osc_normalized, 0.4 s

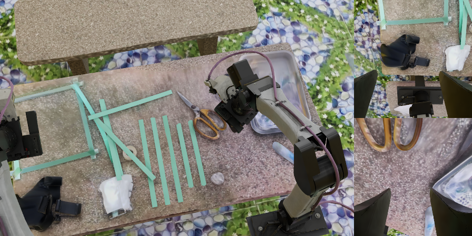R 313 -236 87, 19 17 -97, 59 -81 -3, 55. L 274 352 312, 47 1 -88, -2 -100 -2, 87. Camera -106 49 1212, 39 -8 -92, -21 -98 0

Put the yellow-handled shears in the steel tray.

[0.412, 0.488, -0.019, -0.017, 0.028, -0.051, -0.28, 0.000, 0.000, 0.000, 0.000, 0.000, 0.000, -1.00]
